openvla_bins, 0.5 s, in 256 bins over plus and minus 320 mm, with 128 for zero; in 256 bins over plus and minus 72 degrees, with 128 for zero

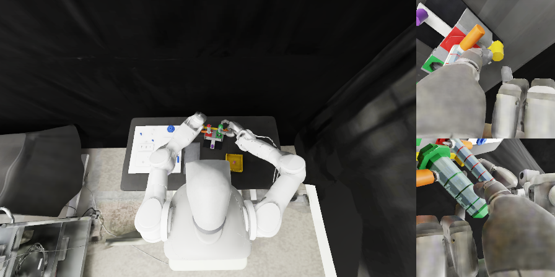R 92 -72 1181, -77 6 63, -25 89 -39, 27, tips -40 -78 197, -39 -114 197, -19 -77 100, 0 -79 94, 19 -84 81. L -40 -102 1267, -8 36 93, 17 -91 37, 25, tips -42 81 195, -40 113 196, -17 76 101, 2 78 95, 22 81 85. Camera 1268, -1 -37 -93

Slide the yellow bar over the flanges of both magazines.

127 131 136 128 127 128 0 128 128 128 128 128 128 128 128 128 128 128 128 128 128 128 128 128 128 128 128 128 75 128 128 128 128 128 128 128 128 128 128 128 128 128 128 128
